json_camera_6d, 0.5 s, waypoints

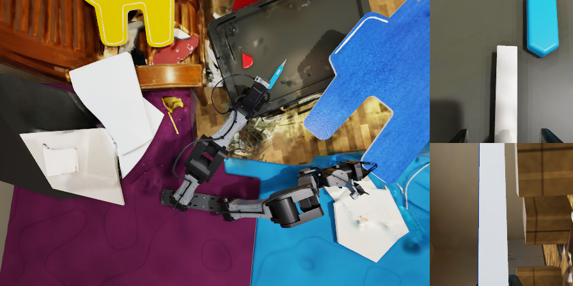R 591 87 775, 97 -22 -8, 9 1 100, 10. L 186 -223 938, 36 -50 79, 86 51 -7, 37. Camera 951, -5 -6 -100
{"right": {"position": [0.591, 0.087, 0.775], "rotation": [0.215, 0.976, -0.025, 0.086, 0.007, 0.996], "gripper": 0.010}, "left": {"position": [0.186, -0.223, 0.938], "rotation": [0.367, -0.703, -0.609, 0.858, 0.509, -0.071], "gripper": 0.037}}

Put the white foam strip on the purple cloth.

{"right": {"position": [0.591, 0.087, 0.776], "rotation": [0.215, 0.976, -0.025, 0.086, 0.007, 0.996], "gripper": 0.000}, "left": {"position": [0.208, -0.243, 0.981], "rotation": [0.373, -0.702, -0.607, 0.852, 0.518, -0.075], "gripper": 0.037}}
